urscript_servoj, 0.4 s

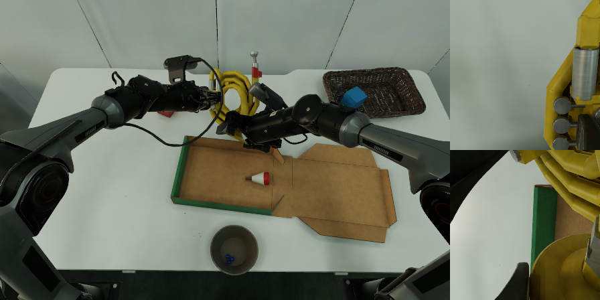R joints 30 103 -67 48 31 1, 354 -14 180, 27 62 -74, -5 -75 -65, 83. L joints -21 110 -76 -60 25 38, 453 44 202, 49 -59 -64, -33 -81 49, 14. Camera -1 17 750, 49 -1 -87, -2 -100 0
servoj([0.5186, 1.8014, -1.1683, 0.8393, 0.5432, 0.0122]) # right
rq_move(44) # right
servoj([-0.3674, 1.9176, -1.3187, -1.0489, 0.4342, 0.6657]) # left
rq_move(219) # left

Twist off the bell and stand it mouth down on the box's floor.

servoj([0.5529, 1.8128, -1.1415, 0.8390, 0.5605, 0.0065]) # right
rq_move(70) # right
servoj([-0.3721, 1.8877, -1.3235, -1.0596, 0.3716, 0.6284]) # left
rq_move(255) # left
